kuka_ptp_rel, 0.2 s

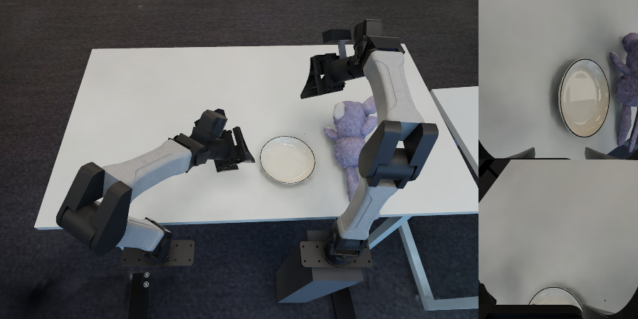R joints -4 106 106 -64 -40 -20, 402 -179 228, 39 62 -68, 54 -75 -38, 57. L joints -33 76 43 -14 14 -48, 239 11 102, 42 -56 -71, 2 -78 63, 61. Camera -184 33 846, 51 -1 -86, 1 -100 1

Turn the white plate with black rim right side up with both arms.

R: GRIP(56.7)
L: PTP_REL {A1 -0.51, A2 -0.84, A3 1.14, A4 -2.25, A5 -1.85, A6 0.69}
L: GRIP(60.0)
